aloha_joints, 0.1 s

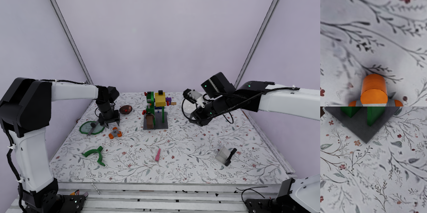R joints 42 86 71 -39 0 -4, 297 -137 197, 41 39 -83, 71 -70 2, 48. L joints -17 116 83 -55 0 -32, 367 294 53, 2 0 -100, 28 -96 0, 56. Camera -74 2 598, 74 3 -67, 2 -100 -2
[-0.291, 2.028, 1.448, -0.956, -0.003, -0.564, 0.60, 0.730, 1.497, 1.236, -0.684, 0.005, -0.078, 0.51]

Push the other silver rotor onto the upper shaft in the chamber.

[-0.291, 2.072, 1.429, -0.911, 0.002, -0.592, 0.60, 0.730, 1.497, 1.236, -0.684, 0.005, -0.078, 0.52]
